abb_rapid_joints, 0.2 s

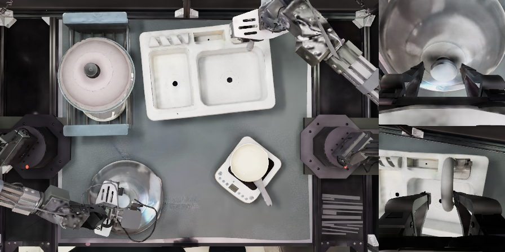R joints -43 3 1 -1 70 38, 296 -159 213, 18 19 -96, 18 -97 -16, 33. L joints -36 -4 44 8 36 -34, -169 194 71, -6 -25 -97, 99 -17 -2, 55. Camera 48 -4 959, 2 -1 -100, 0 -100 1
T_ROB_R: MoveAbsJ [-43.2,3.2,0.8,-0.9,70.4,37.7], vmax, fine, tool0;
T_ROB_R: g_MoveTo 32.5;
T_ROB_L: MoveAbsJ [-35.8,-4.3,43.9,8.1,36.0,-34.0], vmax, fine, tool0;
T_ROB_L: g_MoveTo 54.9;

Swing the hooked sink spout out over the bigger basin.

T_ROB_R: MoveAbsJ [-41.8,4.1,-0.1,-0.9,70.7,41.8], vmax, fine, tool0;
T_ROB_R: g_MoveTo 31.7;
T_ROB_L: g_MoveTo 55.2;
